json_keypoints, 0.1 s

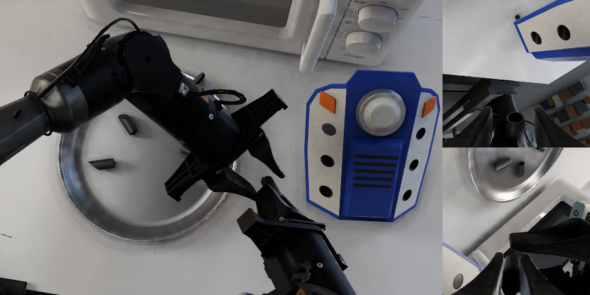R 192 -69 165, 69 45 -57, 12 71 70, 13. L 219 -54 160, -27 -69 -67, 70 -62 35, 33. Camera 83 -32 893, 22 4 -98, 18 -98 0
{"right": {"points": [109.7, -122.7, 234.3, 190.1, -80.7, 154.0, 194.2, -57.5, 177.0]}, "left": {"points": [252.4, 28.6, 240.5, 238.2, -70.3, 169.1, 200.8, -37.2, 150.5]}}

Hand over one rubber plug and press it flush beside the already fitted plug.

{"right": {"points": [104.7, -130.8, 244.0, 185.3, -90.7, 163.5, 190.4, -71.5, 183.0]}, "left": {"points": [260.4, 51.5, 237.8, 247.2, -40.6, 157.3, 209.6, -5.4, 141.4]}}
